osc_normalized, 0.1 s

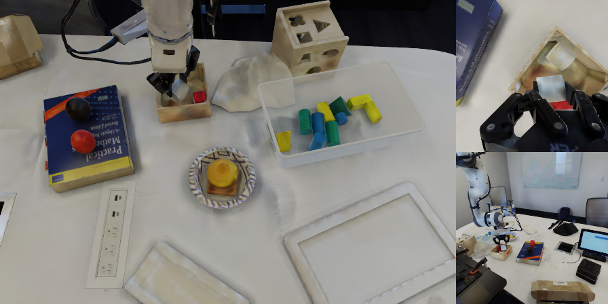R 460 7 78, -8 -10 -99, -72 69 -1, 45. Camera 986 145 749, -46 -1 -89, -1 100 -1

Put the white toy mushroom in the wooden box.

[0.000, 0.000, -0.022, 0.000, 0.000, 0.000, 0.88]
